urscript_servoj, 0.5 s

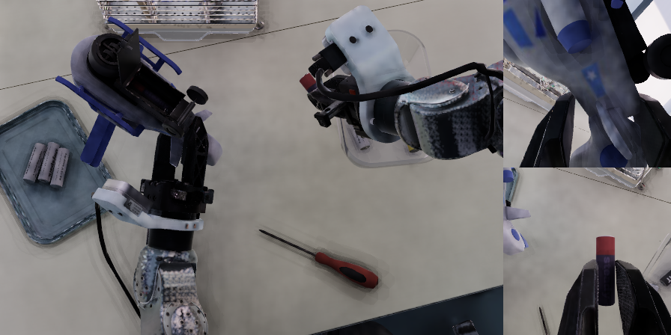R joints -50 -41 10 -5 103 79 -44, 344 -83 141, 59 40 -70, 45 -88 -12, 13. L joints -7 -5 -2 10 -42 -7 -31, 351 65 115, 89 -31 34, -46 -58 67, 40. Camera 87 50 700, 33 -7 -94, -22 -98 0
servoj([-0.8705, -0.7112, 0.1774, -0.0902, 1.7990, 1.3843, -0.7624]) # right
rq_move(214) # right
servoj([-0.1161, -0.0843, -0.0265, 0.1664, -0.7347, -0.1165, -0.5397]) # left
rq_move(130) # left

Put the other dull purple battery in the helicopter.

servoj([-1.1152, -0.5986, 0.3128, -0.0158, 1.6263, 1.3298, -0.5181]) # right
rq_move(255) # right
rq_move(255) # left
